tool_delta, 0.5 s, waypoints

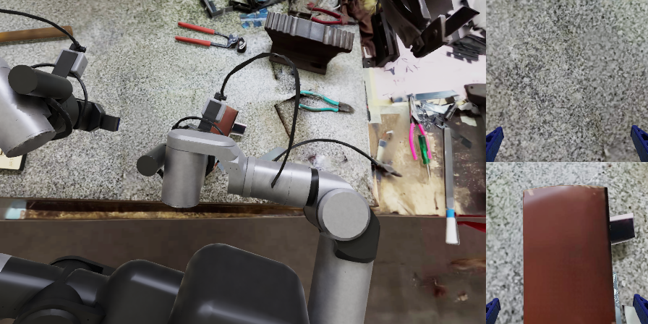R 28 777 269, 19 82 55, 94 1 -34, 100. L -234 691 275, 8 92 39, 98 0 -21, 99. Camera 862, 13 96 25, 99 -14 0

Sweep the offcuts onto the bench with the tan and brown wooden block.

R499501531499499500467 L500500500500500500502
